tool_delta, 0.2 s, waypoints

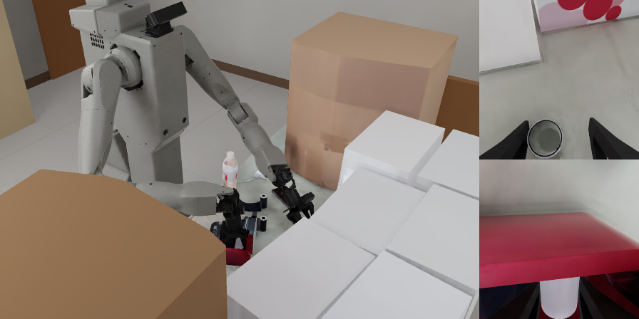R -2 1270 1301, 17 99 -2, 98 -17 -14, 31. L 264 1263 1400, 48 62 -63, -79 -1 -61, 51. Camera 1315, 0 56 83, 100 0 0

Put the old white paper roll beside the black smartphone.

R498500460492500500494 L514496470499500501501
